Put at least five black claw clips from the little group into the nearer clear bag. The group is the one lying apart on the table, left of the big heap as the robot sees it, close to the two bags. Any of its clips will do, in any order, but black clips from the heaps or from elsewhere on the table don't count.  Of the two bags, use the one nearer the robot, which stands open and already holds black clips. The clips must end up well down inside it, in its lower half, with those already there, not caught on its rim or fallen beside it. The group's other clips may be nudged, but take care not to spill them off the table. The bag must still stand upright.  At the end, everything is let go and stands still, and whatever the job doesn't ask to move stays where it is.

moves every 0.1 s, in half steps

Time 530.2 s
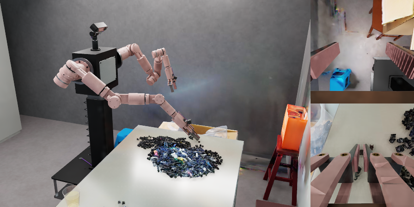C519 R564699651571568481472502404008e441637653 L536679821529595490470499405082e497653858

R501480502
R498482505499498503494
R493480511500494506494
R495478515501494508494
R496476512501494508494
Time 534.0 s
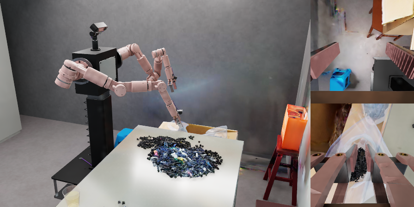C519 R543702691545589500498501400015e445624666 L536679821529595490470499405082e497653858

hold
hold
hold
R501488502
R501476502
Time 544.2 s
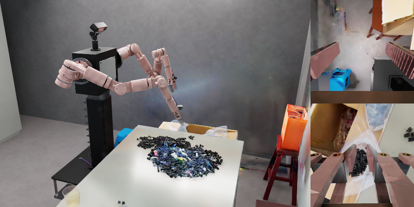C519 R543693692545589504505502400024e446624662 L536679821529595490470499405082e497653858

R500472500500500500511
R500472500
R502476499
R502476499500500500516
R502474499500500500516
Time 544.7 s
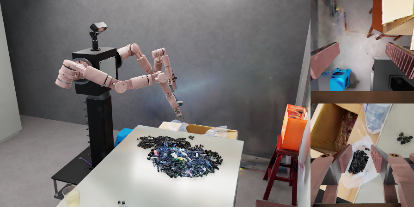C519 R543687692545589504505501400040e447621661 L536679821529595490470499405082e497653858

R500472500499500498509
R500472500
R503484501
R502496499
hold
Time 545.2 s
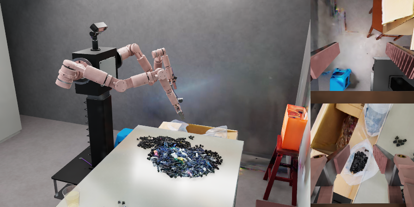C519 R543682692546589503505501400045e447620661 L536679821529595490470499405082e497653858

hold
hold
hold
hold
hold
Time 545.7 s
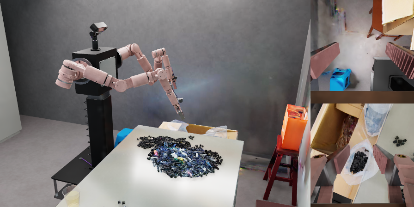C519 R543682692546589503505501400045e447620661 L536679821529595490470499405082e497653858

hold
hold
hold
hold
hold
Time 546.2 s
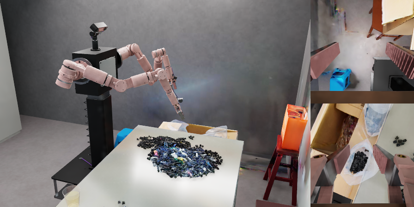C519 R543682692546589503505501400045e447620661 L536679821529595490470499405082e497653858

done
